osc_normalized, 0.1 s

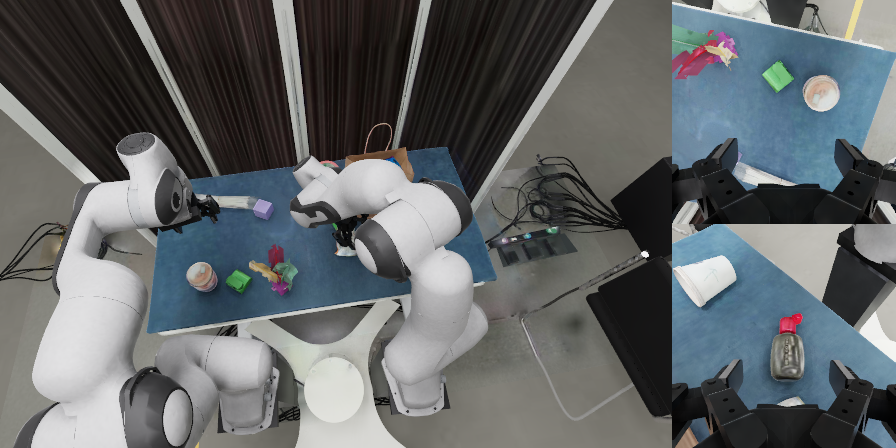R 377 -136 127, -39 -50 -77, -78 62 -2, 76. L 354 319 350, 0 0 -100, -24 97 0, 84. Camera -133 -22 1202, 47 -3 -88, -9 -100 -2

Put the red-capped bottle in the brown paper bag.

[0.001, -0.001, -0.002, -0.004, 0.002, -0.002, -0.78, 0.000, 0.000, 0.000, 0.000, 0.000, 0.000, -0.97]
